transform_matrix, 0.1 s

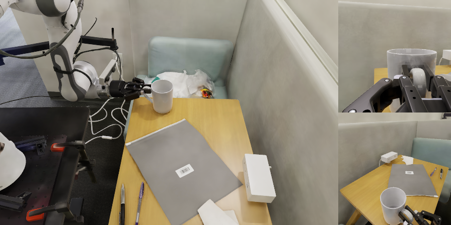R 410 376 97, 95 -28 16, -28 -96 0, 26. Camera 435 -380 713, 5 70 -71, 100 -8 0
matrix: -0.157 -0.279 0.947 0.410 0.045 -0.960 -0.275 0.376 0.987 -0.001 0.163 0.097; gripper: 0.026

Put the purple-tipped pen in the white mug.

matrix: -0.143 -0.272 0.952 0.401 0.039 -0.962 -0.269 0.377 0.989 -0.001 0.149 0.097; gripper: 0.040
